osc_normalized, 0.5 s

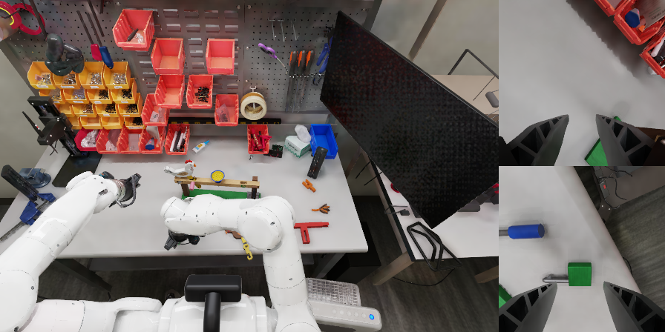R 333 196 56, 14 20 -97, -87 49 -2, 44. L 460 358 201, 58 2 -81, 60 -68 41, 25. Camera -81 -61 1046, 62 -2 -78, 0 -100 3

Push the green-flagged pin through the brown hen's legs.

[0.011, 0.014, -0.142, -0.056, 0.050, 0.001, -0.15, 0.000, 0.000, 0.000, 0.000, 0.000, 0.000, 0.36]
